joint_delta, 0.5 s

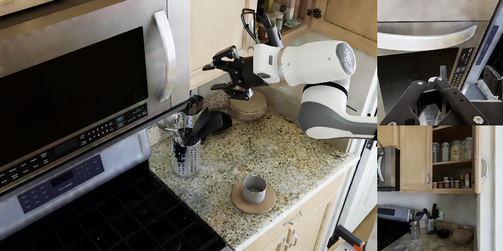R joints 34 -32 7 -119 -20 149 -64, 427 368 736, 81 40 -43, -38 -19 -90, 55. Camera -309 922 1353, 64 -42 -65, -55 -83 0

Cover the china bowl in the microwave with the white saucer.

done
